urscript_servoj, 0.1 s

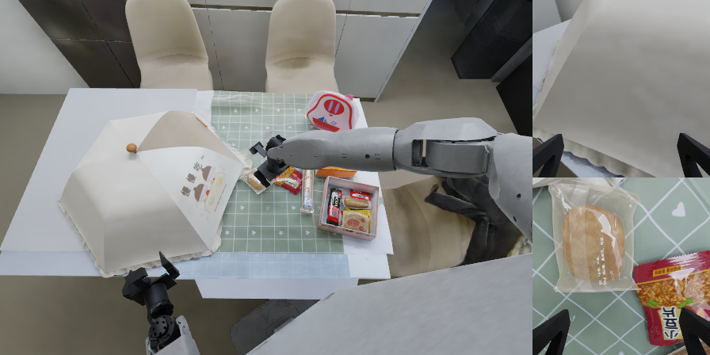R joints -35 -41 73 74 -91 -46 -30, 534 -221 88, 12 6 -99, 21 -98 -3, 85. L joints -27 5 1 -97 6 0 -1, 449 260 170, 94 2 -34, 2 -100 0, 89. Torso joints -42. Base. Head -32 64. Camera 181 19 964, 37 -23 -90, -53 -85 0
servoj([-0.6148, -0.7078, 1.2739, 1.2980, -1.5897, -0.7973, -0.5269]) # right
rq_move(15) # right
servoj([-0.4699, 0.0887, 0.0109, -1.6887, 0.0961, 0.0001, -0.0232]) # left
rq_move(3) # left
set_torso([-0.042])
set_base([0.000, 0.000, 0.0000])
set_head([-0.5533, 1.1215])

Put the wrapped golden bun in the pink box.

servoj([-0.6589, -0.6710, 1.3163, 1.2697, -1.6287, -0.7824, -0.5398]) # right
rq_move(12) # right
set_base([0.000, 0.000, 0.0004])
set_head([-0.5505, 1.1232])
